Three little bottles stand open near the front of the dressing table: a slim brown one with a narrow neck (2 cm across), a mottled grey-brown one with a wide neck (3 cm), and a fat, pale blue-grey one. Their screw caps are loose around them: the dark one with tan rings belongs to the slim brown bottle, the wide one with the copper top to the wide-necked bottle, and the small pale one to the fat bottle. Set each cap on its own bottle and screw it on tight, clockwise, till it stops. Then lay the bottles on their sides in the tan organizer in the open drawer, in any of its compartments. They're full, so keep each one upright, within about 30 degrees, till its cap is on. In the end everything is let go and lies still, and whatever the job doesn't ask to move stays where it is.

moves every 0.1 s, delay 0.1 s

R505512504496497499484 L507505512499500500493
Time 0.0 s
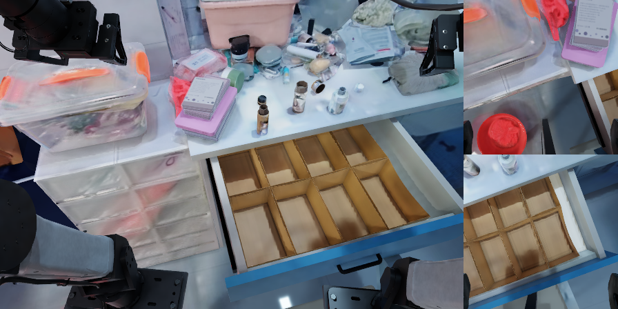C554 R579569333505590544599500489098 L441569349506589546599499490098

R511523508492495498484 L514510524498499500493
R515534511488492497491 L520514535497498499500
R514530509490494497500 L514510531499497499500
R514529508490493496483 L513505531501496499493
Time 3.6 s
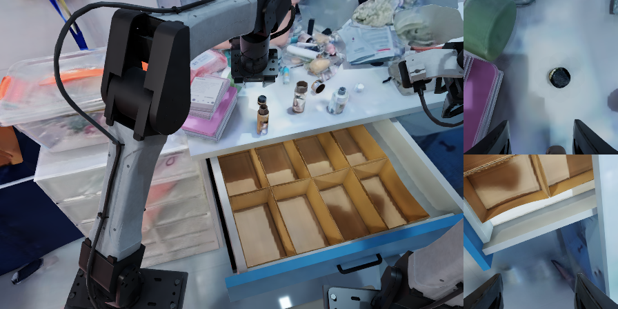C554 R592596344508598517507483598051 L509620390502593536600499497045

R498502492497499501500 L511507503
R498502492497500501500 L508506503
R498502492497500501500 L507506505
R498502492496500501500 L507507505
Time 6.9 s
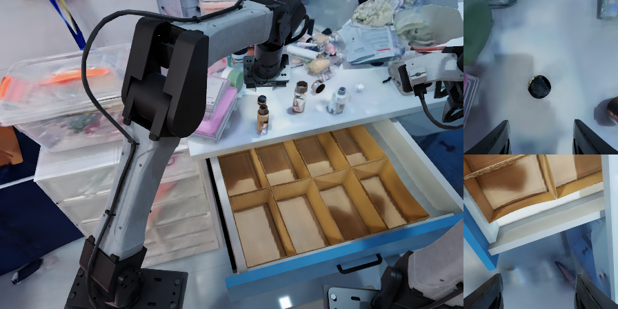C554 R592597342507599514506486599051 L515624391501592538600499500045

L499531510
L498531510
L498524507
L497519507
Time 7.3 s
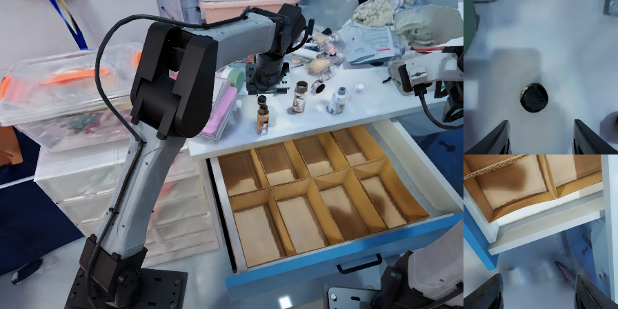C554 R592597342507599514506486599051 L516632393500593538600500500045

L496516507
L495516506
L494516506
L493515505
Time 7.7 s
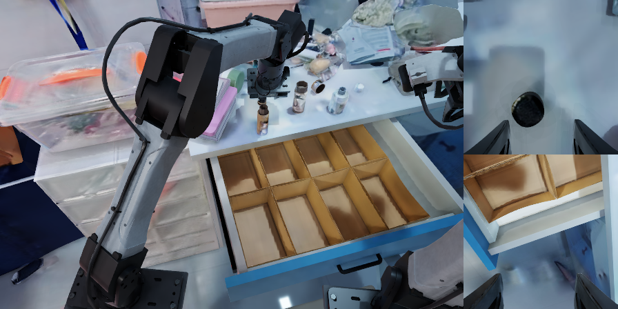C554 R592597342507599514506486599051 L517636395501592538600499500045

L493515505
L493514505
L493512504
L493510503
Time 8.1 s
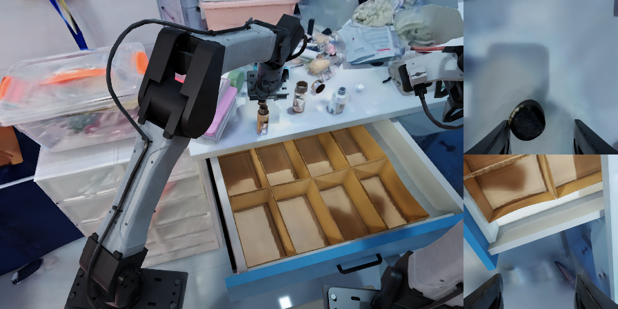C554 R592597342507599514506486599051 L517638396501592539600499500045

L493508502
L494506502
L494506501
L494507501
L493506501
L493506501
L493506501
L493506501
L493506501
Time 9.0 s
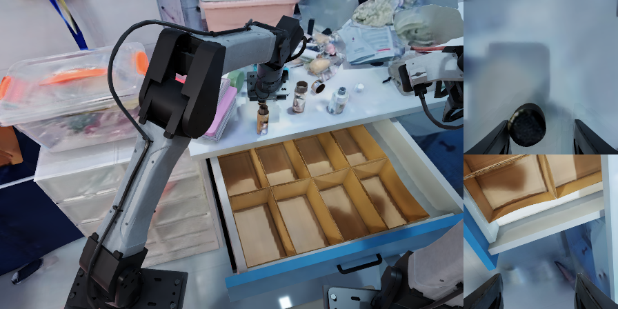C554 R592597342507599514506486599051 L517639396501592539600499500045

L494506500
L497505499
L500503498
L502502499
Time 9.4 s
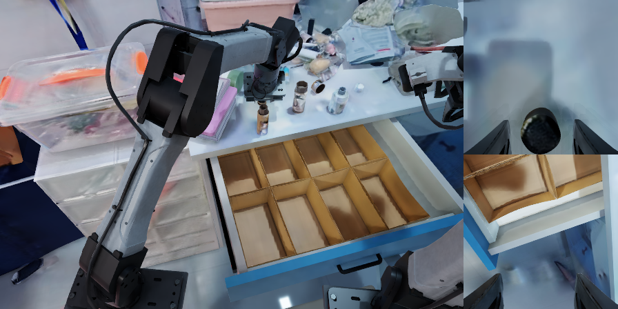C554 R592597342507599514506486599051 L515640397500592538600500500045

L502502499
L502501499
L502501499
L502501498
L502501499
L502501499
L502501498
L502501499
L502500499
L502500499
L502500499
L502500499499500500468
L502500499499500500468
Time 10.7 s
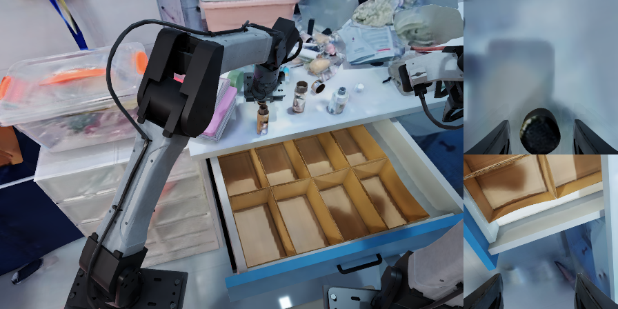C554 R592597342507599514506486599051 L515640397500593538600500499037

L502500499499500500484
L502499499499500500491
L502499499499500500491
L502499499499500499491
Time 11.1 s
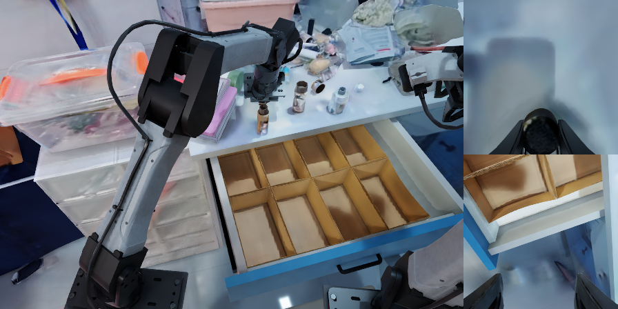C554 R592597342507599514506486599051 L515641397500593538600501499023

L502477494
L503456489
L504435483
L507418480502498498490
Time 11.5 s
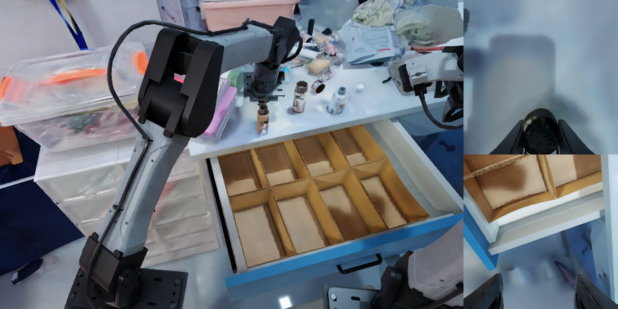C554 R592597342507599514506486599051 L514639396498594535600502499023

L506427483503498498490
L508423476503497497490
L507424470502497498490
L506433461501495499490
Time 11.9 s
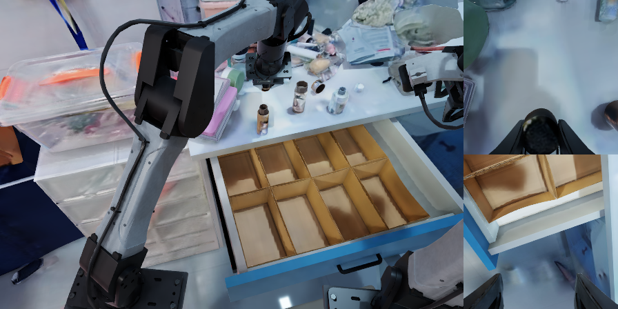C554 R592597342507599514506486599051 L516623392499594535600501500023

L506439456502494499490
L505449454502494499490
L501462466503494500490
L498481475502494500490
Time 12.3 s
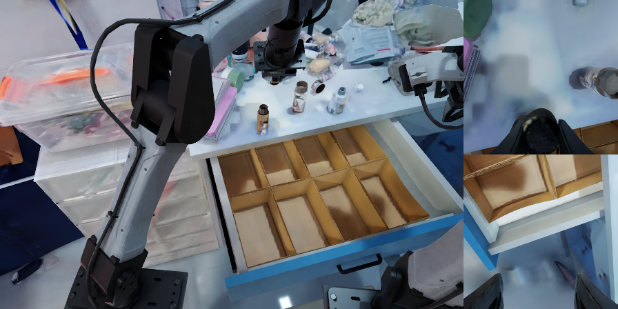C554 R592597342507599514506486599051 L520610381499594535600500502023

L496494481502495500490
L497498483503495499490
L501492488505496497490
L505483493508497495490
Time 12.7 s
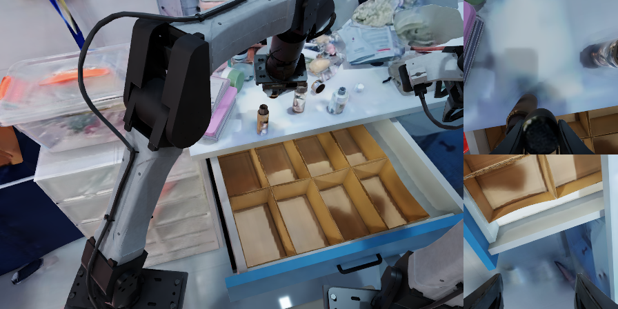C554 R592597342507599514506486599051 L518615374494595530600505505023

L507479495508497495490
L506480495508497496490
L505482494507497496490
L503484493506498497490
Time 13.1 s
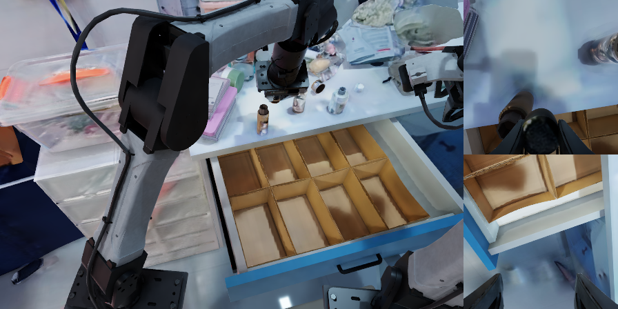C554 R592597342507599514506486599051 L520617373495595532600503507023

L503483493506498497490
L503479496506498496490
L502478497506498496490
L502476498506498497490
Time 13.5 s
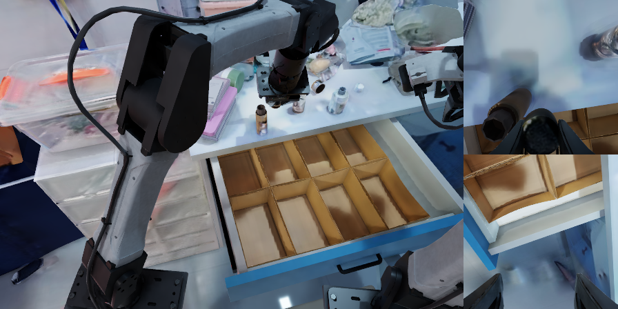C554 R592597342507599514506486599051 L520619371495594532600503507023

L501476497505499497490
L501476497505499497490
L501477497505499497490
L501477497505499497490
L501477497505499497490
L501477497505499497490
L500477497505499497490
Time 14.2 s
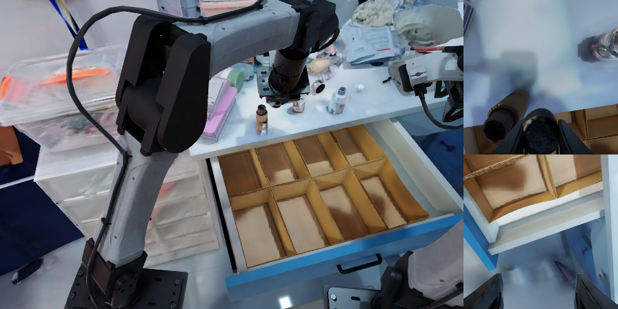C554 R592597342507599514506486599051 L520618372495594533600503508023

L501479497504499498490
L500484498503499498490
L500487498503499499490
L500487498503499499490
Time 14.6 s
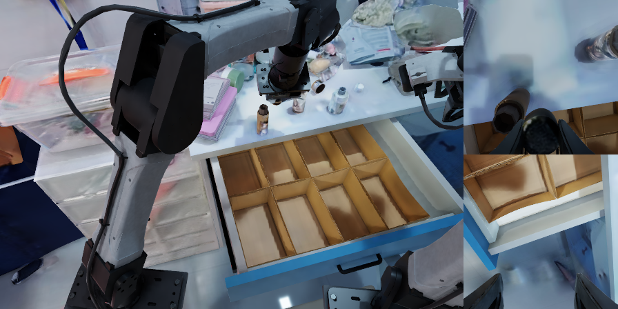C554 R592597342507599514506486599051 L520616371496594535600501508023

L501487498503499499490
L501487498503499499490
L501487498
L501487498
L500487498
L500487498
L499489499
L499493499
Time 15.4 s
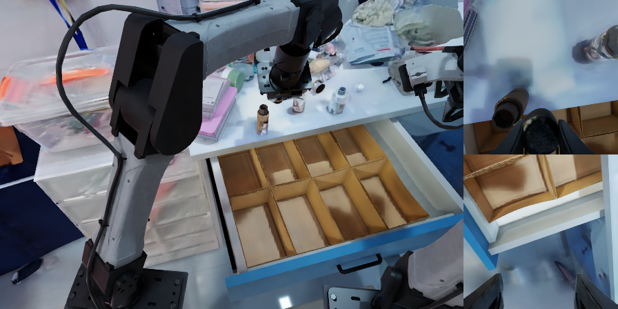C554 R592597342507599514506486599051 L521614371497593536600500508023

L499495499
L499496499
L499496499
L491495498
L484495497502499501490
L481495496
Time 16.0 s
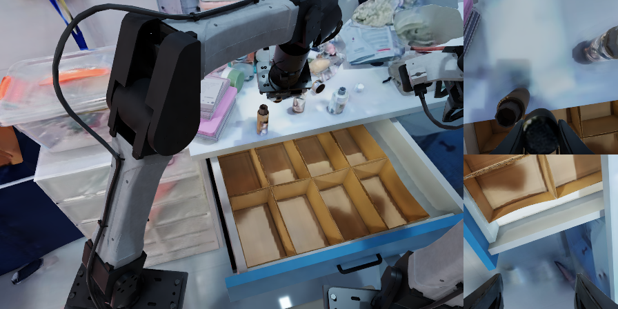C554 R592597342507599514506486599051 L520614370496593536600501509023

L483495499504500500490
L486496503504500500490
L490497506503500500490
L494500508
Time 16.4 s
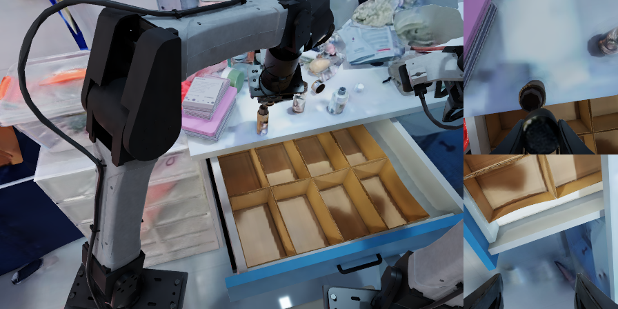C554 R592597342507599514506486599051 L515613368495593538600502509023

L496505507
L496508505
L495509504
L496506505
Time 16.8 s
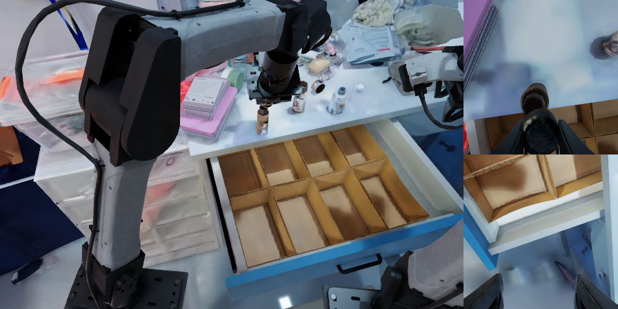C554 R592597342507599514506486599051 L515615368495592538600502509023

L497502506
L497498506
L497498506
L496498505
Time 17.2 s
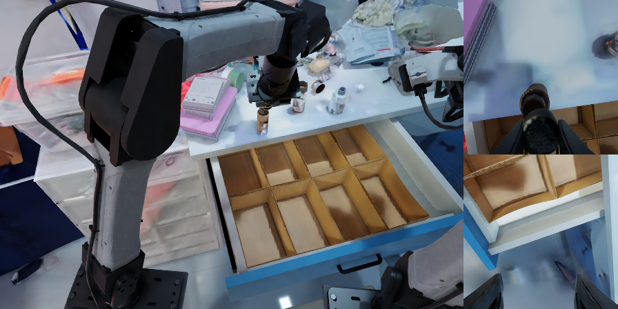C554 R592597342507599514506486599051 L515616368495592538600501509023

L496498505
L496498504
L496498504
L496498504
L496498504
L496498504
L496498504
L498499502
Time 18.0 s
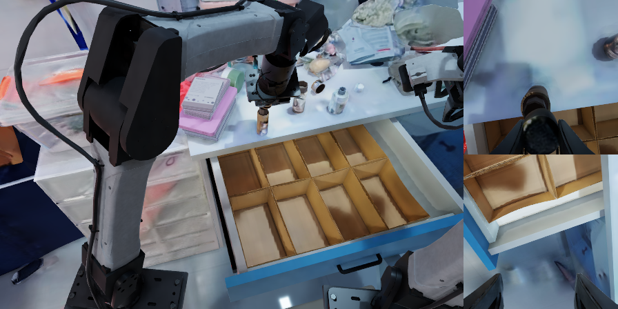C554 R592597342507599514506486599051 L514616369495592539600501509023

hold
hold
hold
L499504501
L498507502
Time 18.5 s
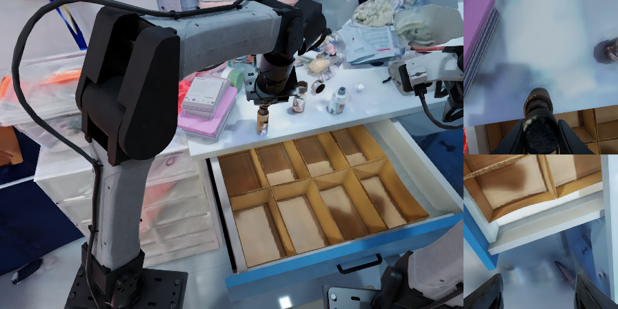C554 R592597342507599514506486599051 L514616369495592539600501509023

L498509502
L499509502
L500507502
L501508501
